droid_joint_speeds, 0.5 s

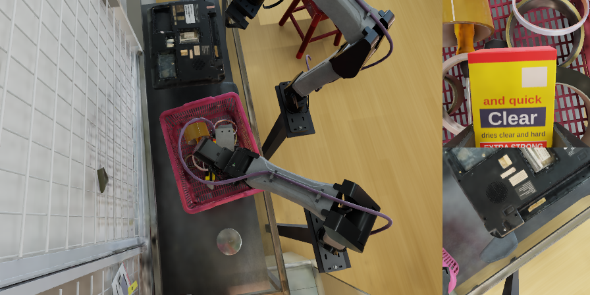R joints -50 73 89 -78 -7 -12, 193 -426 310, 39 -28 -88, -59 -81 -1, 90. L joints -40 106 78 -42 16 51, 293 -72 112, 7 -43 -90, -100 3 -9, 41. Camera 324 130 928, -4 -27 -96, -99 16 0

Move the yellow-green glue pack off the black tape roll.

[0.00, 0.00, 0.00, 0.00, 0.00, 0.00, 0.00, 0.11, 0.37, 0.46, -0.24, -0.50, -0.20, 1.00]
